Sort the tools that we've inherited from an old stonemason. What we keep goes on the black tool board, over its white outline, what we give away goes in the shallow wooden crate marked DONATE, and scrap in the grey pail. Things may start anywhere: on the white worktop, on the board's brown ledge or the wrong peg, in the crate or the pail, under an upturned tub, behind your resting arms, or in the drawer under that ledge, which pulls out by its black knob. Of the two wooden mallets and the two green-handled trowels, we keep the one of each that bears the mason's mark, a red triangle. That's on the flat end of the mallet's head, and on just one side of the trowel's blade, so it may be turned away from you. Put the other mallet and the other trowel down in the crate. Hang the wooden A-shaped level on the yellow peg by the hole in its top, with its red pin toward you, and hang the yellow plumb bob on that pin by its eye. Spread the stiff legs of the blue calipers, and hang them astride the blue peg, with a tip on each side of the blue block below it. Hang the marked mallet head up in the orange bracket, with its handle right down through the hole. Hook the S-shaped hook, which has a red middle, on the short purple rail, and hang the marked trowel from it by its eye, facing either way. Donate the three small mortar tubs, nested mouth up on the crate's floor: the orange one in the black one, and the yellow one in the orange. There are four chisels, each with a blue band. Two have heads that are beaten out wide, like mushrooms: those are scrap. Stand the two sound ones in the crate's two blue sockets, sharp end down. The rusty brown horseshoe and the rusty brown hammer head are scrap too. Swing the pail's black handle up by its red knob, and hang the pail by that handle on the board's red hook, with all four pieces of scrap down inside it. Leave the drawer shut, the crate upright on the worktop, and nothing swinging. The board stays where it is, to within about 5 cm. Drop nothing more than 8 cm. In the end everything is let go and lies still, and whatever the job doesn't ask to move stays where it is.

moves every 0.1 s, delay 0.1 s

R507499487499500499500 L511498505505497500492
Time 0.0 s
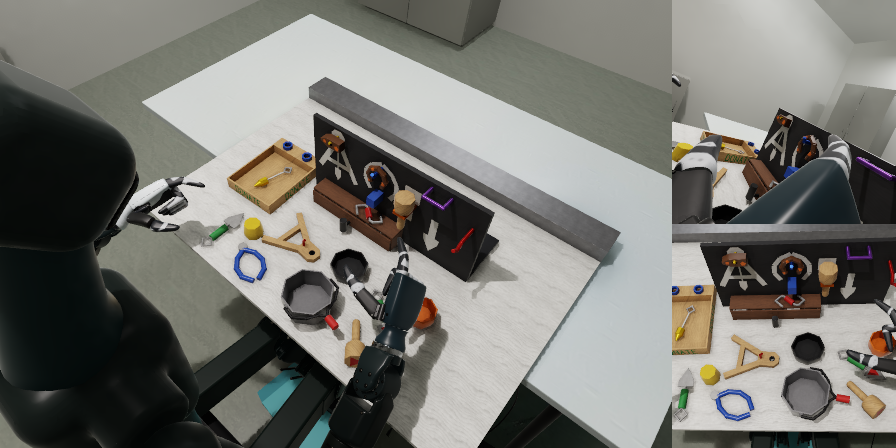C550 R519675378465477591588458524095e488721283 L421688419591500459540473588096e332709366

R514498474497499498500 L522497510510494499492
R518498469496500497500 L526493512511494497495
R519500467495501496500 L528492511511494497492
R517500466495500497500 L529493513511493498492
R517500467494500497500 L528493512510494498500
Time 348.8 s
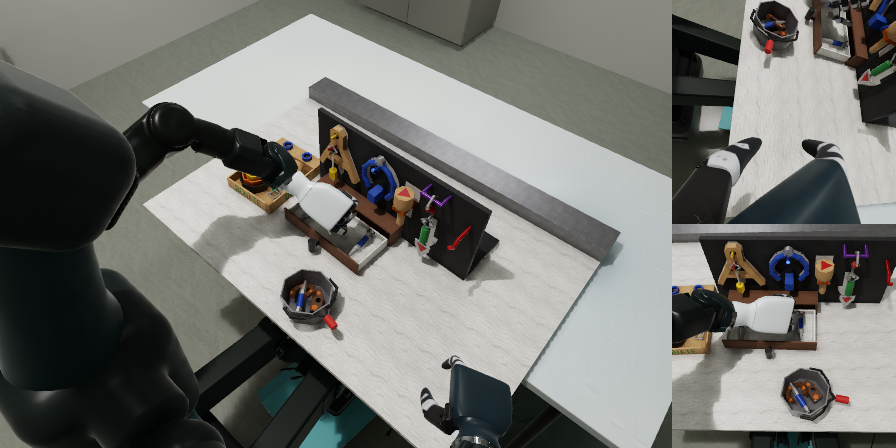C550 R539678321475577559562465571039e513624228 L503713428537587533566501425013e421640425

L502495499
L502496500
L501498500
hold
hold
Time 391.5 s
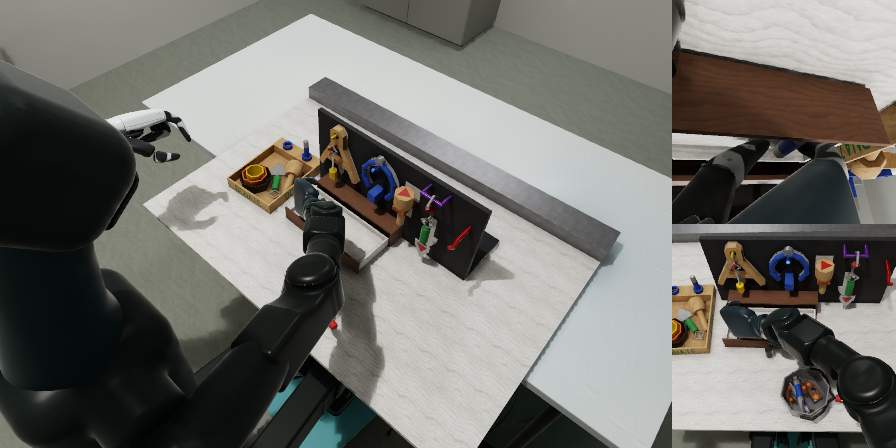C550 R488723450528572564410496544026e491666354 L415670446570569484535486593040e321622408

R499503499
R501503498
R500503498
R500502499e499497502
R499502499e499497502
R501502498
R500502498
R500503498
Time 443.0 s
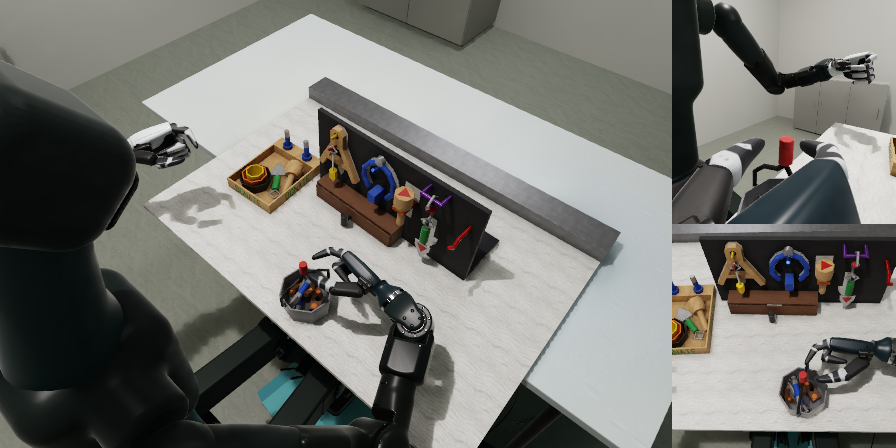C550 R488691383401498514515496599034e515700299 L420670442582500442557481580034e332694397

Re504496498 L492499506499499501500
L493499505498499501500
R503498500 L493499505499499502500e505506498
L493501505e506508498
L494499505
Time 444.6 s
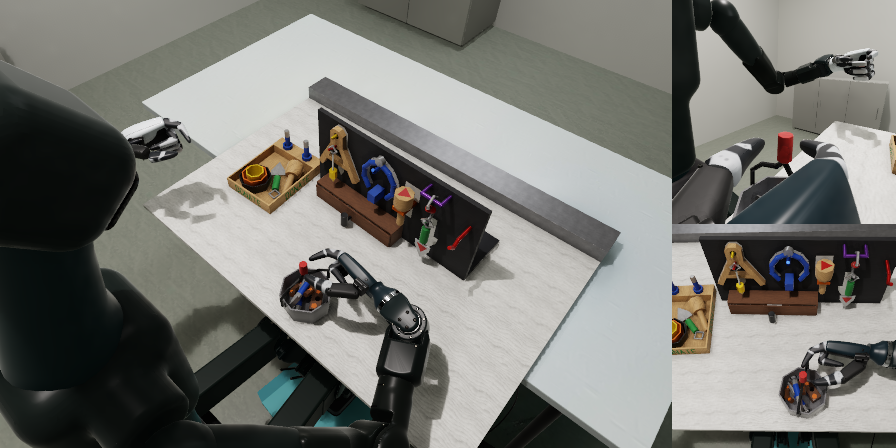C550 R486693384401498515515496599034e515700299 L415670446583501444555483582034e333695397

R491507500
R492507500
R493506500
R495504500
R496503500
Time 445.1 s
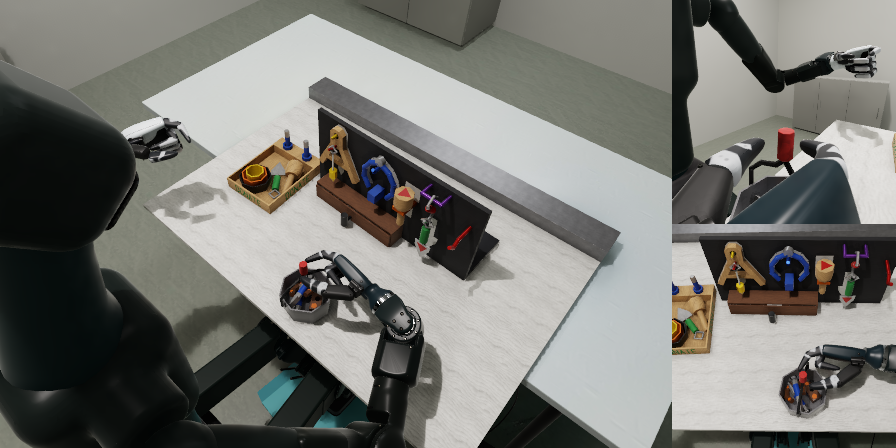C550 R484695384401498515515496599034e513702299 L415670446583501444555483582034e333695397

R497503500499499500464
R497503499499499500464
R497502499500499500488
R497502500500499500490
R498502499499500500490
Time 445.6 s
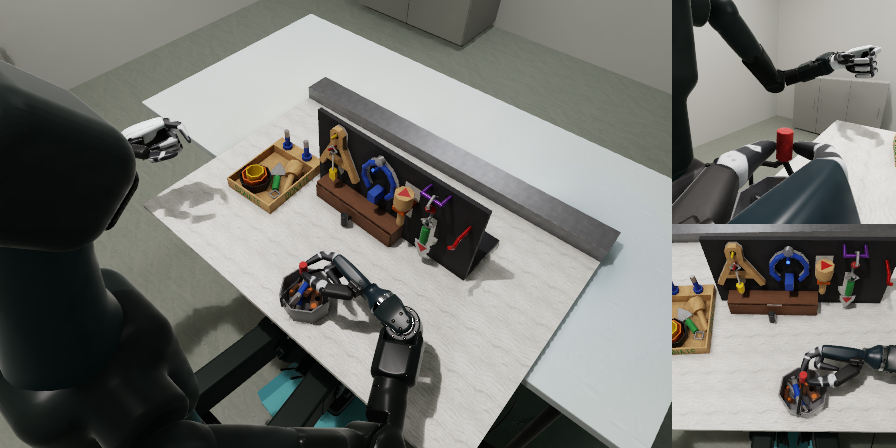C550 R484695384401498515515496599015e513702299 L415670446583501444555483582034e333695397

R499502499499500500490
hold
hold
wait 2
R500497501498500499490
R500492502497500497490
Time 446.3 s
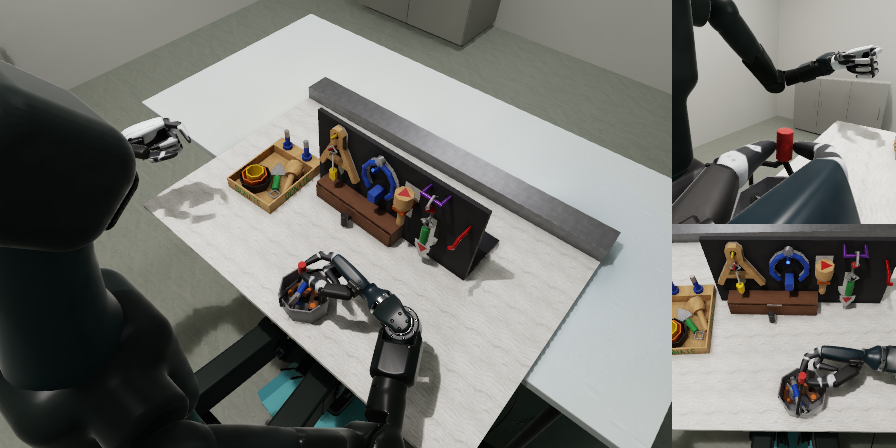C550 R483695384401498515515496599015e513702299 L415670446583501444555483582034e333695397

R500480502498500498490
R502469501
R503473502
R504479503504500500490
R504487503
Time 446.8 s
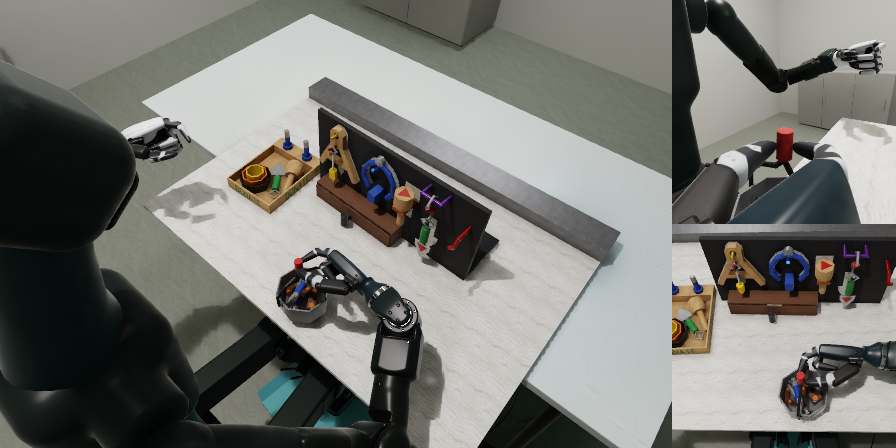C550 R482691384401501513514502599015e515700298 L415670446583501444555483582034e333695397

R503489502
R502489502
R502489502
R502491502
R501494501
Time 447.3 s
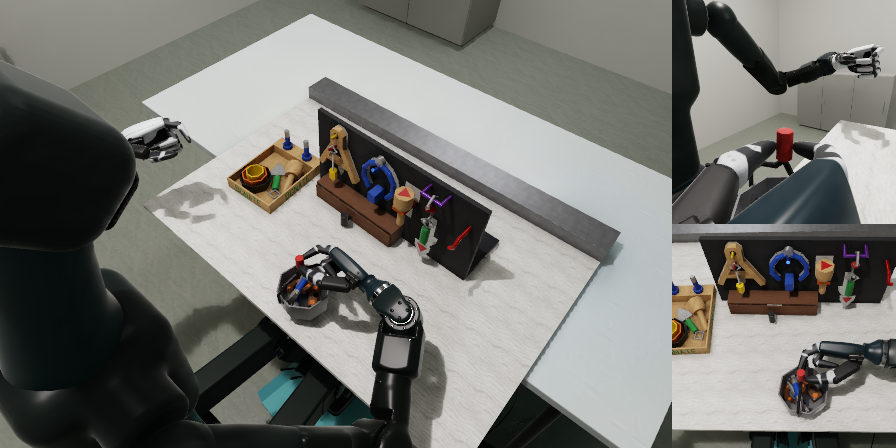C550 R482689384401501514514501599015e516699299 L415670446583501444555483582034e333695397

R501497500
hold
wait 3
R512497499501509500490
R525494498502517501490
R534497494500520501490
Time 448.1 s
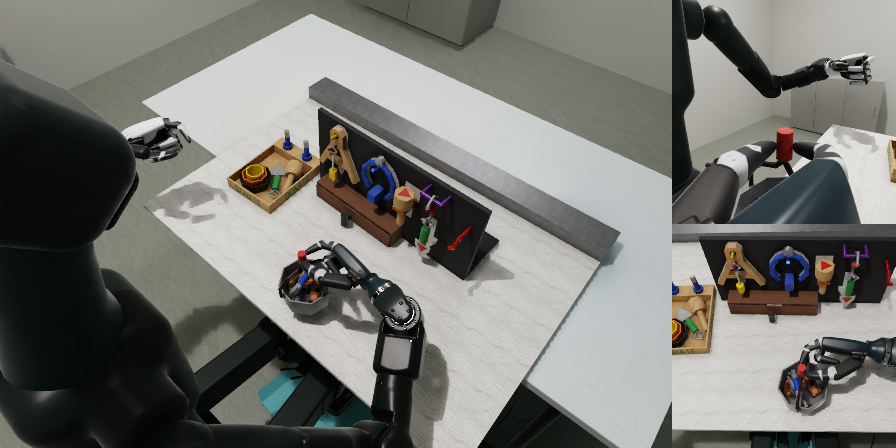C550 R485686385402499521521497598015e516699297 L415670446583501444555483582034e333695397

R536502492498521501490
R535503492498521500490
R534502491498521499490
R533502491497520500490
R534500492498520500490
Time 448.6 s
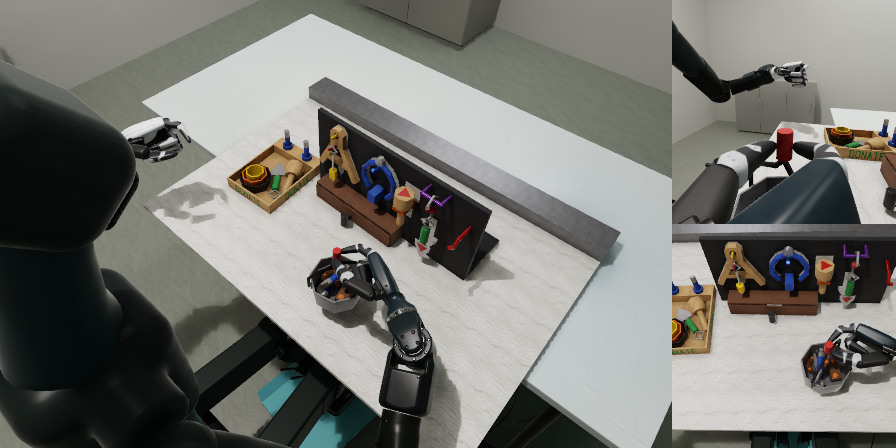C550 R502683383416498554554498584015e516701283 L415670446583501444555483582034e333695397

R534500492498520499490
R533500492498521499490
R532500492499521500490
R531500493499520500490e503494480
R531500494499520500490e506490481
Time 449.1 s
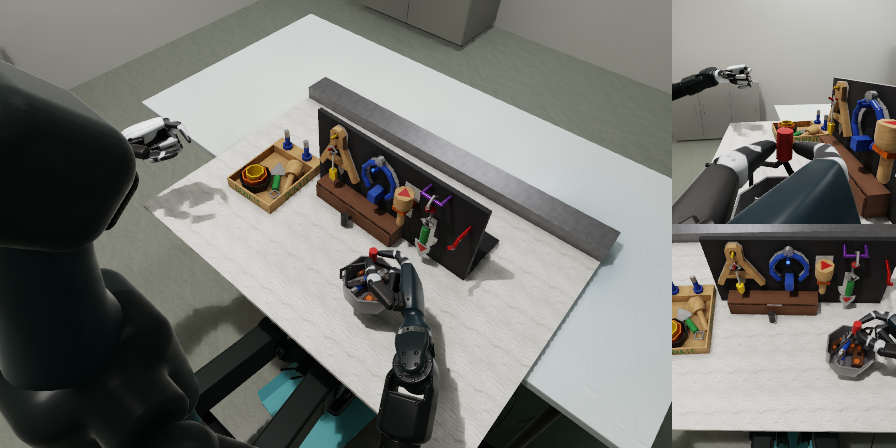C550 R519680381440497580580499560015e515701274 L415670446583501444555483582034e333695397

R532499493498520499490
R532497493498520498490
R529497495499519499490e516477487
R529497496498519499490
R531493497498519497490
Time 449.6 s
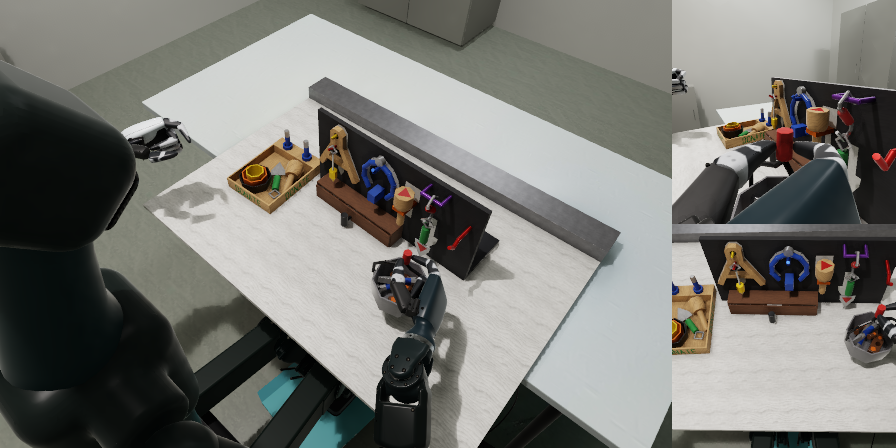C550 R535680378472498596596502528015e519696269 L415670446583501444555483582034e333695397

R528488499499517496490
R522489502500515496490
R518490507500509496490
R513492511500504497490e512482512
R511495510e511482510
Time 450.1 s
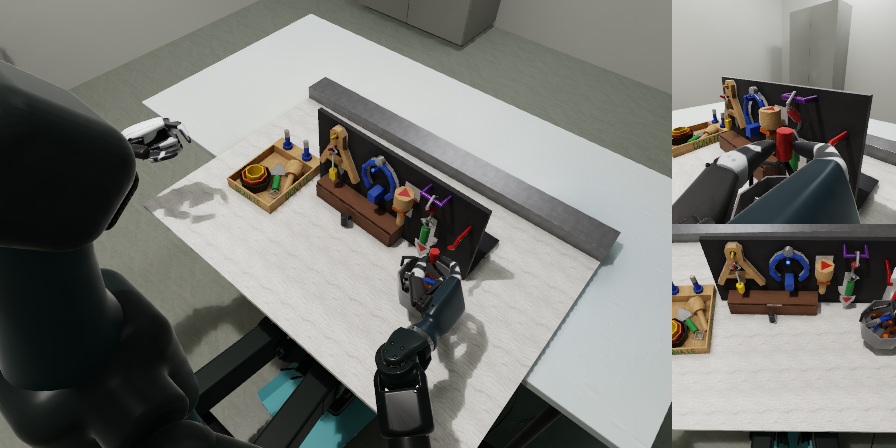C550 R546678379496500600600501504015e526686270 L415670446583501444555483582034e333695397

R510494509
R511491507501501497490
R508494507
R505498507e508484506
R504498507e510480506
